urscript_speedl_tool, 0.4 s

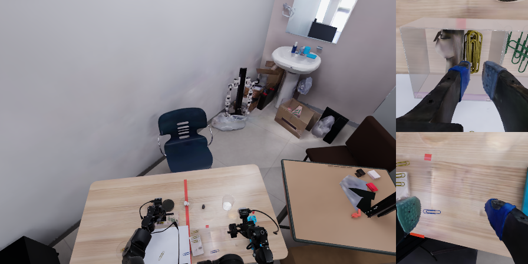R 159 1095 327, -33 84 43, 94 26 22, 59. L -256 1227 414, -1 99 15, 99 0 11, 11. Camera 1281, -2 74 67, 100 3 0

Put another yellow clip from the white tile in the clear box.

speedl(in_tool([0.000, 0.000, 0.000, 0.00, 0.00, 0.00]), a=5) # right
rq_move(93) # right
speedl(in_tool([-0.008, 0.029, -0.078, -0.04, 0.00, 0.17]), a=5) # left
rq_move(206) # left
